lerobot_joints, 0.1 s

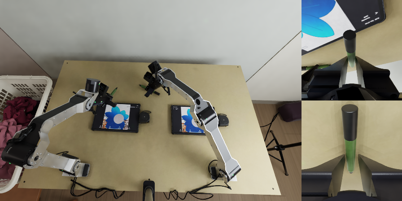R joints 37 146 127 -45 -13 -23, 460 26 13, 21 41 -89, -88 47 1, 22. L joints -12 93 49 -10 5 14, 377 236 62, 55 -23 -80, 48 87 9, 15. Camera -4 8 792, 44 0 -90, 3 -100 2
{"right_j1.pos": 36.7, "right_j2.pos": 146.1, "right_j3.pos": 127.2, "right_j4.pos": -45.0, "right_j5.pos": -12.6, "right_j6.pos": -23.2, "right_grip.pos": 25, "left_j1.pos": -12.4, "left_j2.pos": 92.7, "left_j3.pos": 49.3, "left_j4.pos": -9.9, "left_j5.pos": 4.7, "left_j6.pos": 14.3, "left_grip.pos": 17}

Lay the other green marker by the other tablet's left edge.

{"right_j1.pos": 36.8, "right_j2.pos": 146.6, "right_j3.pos": 127.6, "right_j4.pos": -45.2, "right_j5.pos": -12.6, "right_j6.pos": -23.5, "right_grip.pos": 7, "left_j1.pos": -8.7, "left_j2.pos": 78.2, "left_j3.pos": 36.8, "left_j4.pos": -9.9, "left_j5.pos": -1.1, "left_j6.pos": 7.5, "left_grip.pos": 8}
